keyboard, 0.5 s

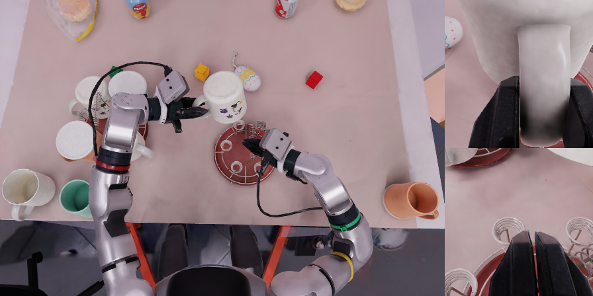R 75 681 193, -79 41 46, 49 -2 87, 3. L -31 639 265, 86 46 23, 38 -25 -89, 19. Camera 853, 2 97 26, 100 -2 0

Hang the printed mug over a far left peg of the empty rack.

R> x1 L> d1 f13 l1 x19
